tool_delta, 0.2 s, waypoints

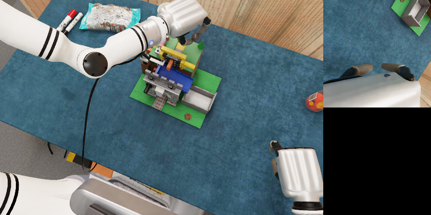R 298 581 47, -5 93 37, -13 -38 92, 16, tips -4 77 124, -2 119 130, -9 86 77, -27 86 72, -46 90 69. L 96 510 366, 37 93 5, 74 -33 58, 22, tips -1 73 134, 0 120 141, 10 86 85, 28 87 81, 46 93 78. Camera 767, 0 95 30, 100 0 0

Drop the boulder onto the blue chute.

R500500500500500500507t500500500i500499500m500500500 L546495513500493471478i500500500l500500500
